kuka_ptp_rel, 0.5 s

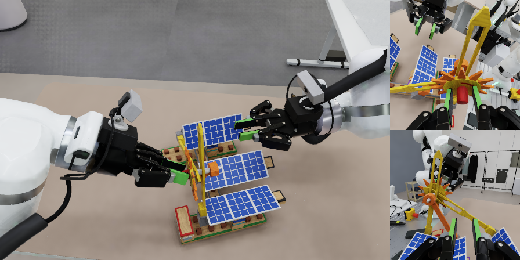R joints -23 10 30 -127 78 84 -136, 432 -101 229, -31 95 2, 95 31 2, 30. L joints -44 -36 4 -156 -82 143 77, 300 27 245, 6 -89 -46, -83 -30 47, 35. Camera 7 -29 738, 63 5 -77, 8 -100 0

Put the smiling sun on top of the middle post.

R: GRIP(30.3)
L: PTP_REL {A1 2.50, A2 -5.62, A3 1.92, A4 -2.27, A5 6.65, A6 -3.10, A7 -4.57}
L: GRIP(35.7)
